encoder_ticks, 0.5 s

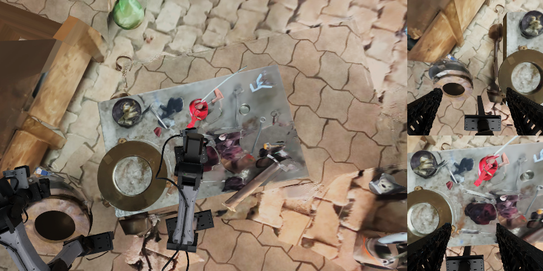R joints -19 81 97 -81 -7 -13, 291 -305 292, 44 -2 -90, -7 -100 -1, 68. L joints 13 78 98 -84 5 11, 276 281 306, 45 2 -89, 1 -100 -2, 94. Camera 117 -317 1457, 18 -4 -98, -21 -98 0
1834,2967,3151,1128,1971,1900,68,2193,2930,3163,1094,2105,2172,94

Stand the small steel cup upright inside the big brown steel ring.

1748,3082,3134,1236,1991,1966,27,2193,2930,3163,1094,2105,2172,94
